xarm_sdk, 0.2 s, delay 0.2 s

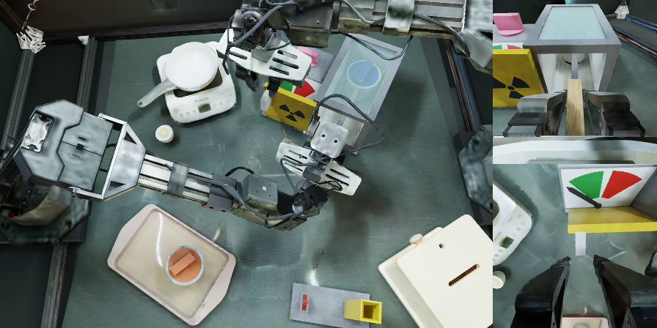R 148 5 154, 8 -4 -100, -48 -88 0, 23. L 74 -122 78, 78 -45 -44, -50 -87 -1, 18. Camera -222 9 732, 36 5 -93, -3 -100 -7
right.set_servo_cartesian([147.7, 5.0, 154.3, -179.9, -5.1, -28.9])
right.set_gripper_position(314)
left.set_servo_cartesian([74.0, -121.6, 77.8, -179.3, -63.7, -30.5])
left.set_gripper_position(247)

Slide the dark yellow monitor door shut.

right.set_servo_cartesian([147.8, 4.9, 154.3, -180.0, -5.2, -28.9])
right.set_gripper_position(308)
left.set_servo_cartesian([75.7, -120.1, 47.8, -177.9, -63.4, -31.7])
left.set_gripper_position(54)
